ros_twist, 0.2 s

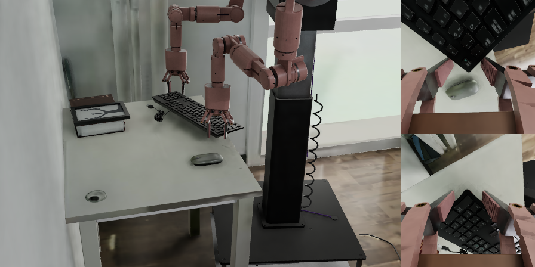R 436 -253 53, 2 -1 -100, -97 23 -2, 51. L 290 150 50, 0 2 -100, -98 22 1, 52. Base. Head 0 52. Camera 421 1739 867, -4 -89 -45, -100 4 0

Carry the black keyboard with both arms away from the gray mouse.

right_twist: {linear: {x: -0.038, y: -0.040, z: 0.001}, angular: {x: 0.02, y: -0.01, z: -0.25}}
right_gripper: {position: 0.041}
left_twist: {linear: {x: 0.064, y: -0.005, z: 0.000}, angular: {x: 0.01, y: -0.01, z: -0.26}}
left_gripper: {position: 0.041}
cmd_vel: {linear: {x: 0.000, y: 0.000}, angular: {z: 0.00}}
head: {pan: 0.00, tilt: 0.00}
